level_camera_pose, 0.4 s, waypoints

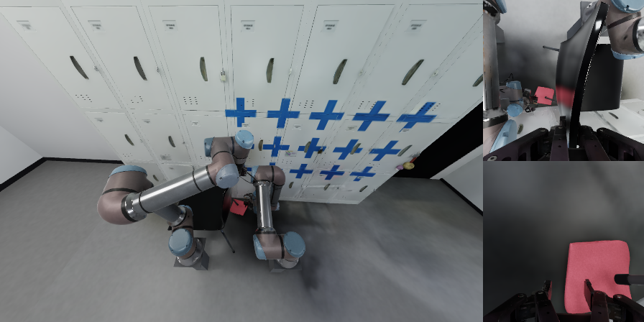R 67 1379 699, -25 96 7, -90 -26 35, 50. L -50 622 514, -20 96 19, -97 -22 6, 13. Camera 1049, 0 71 71, 100 0 0
R517845425475596507410474535050 L488655378480596519403478506013

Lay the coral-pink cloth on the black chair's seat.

R514848427475597506410474535050 L483653379480596519403478506000
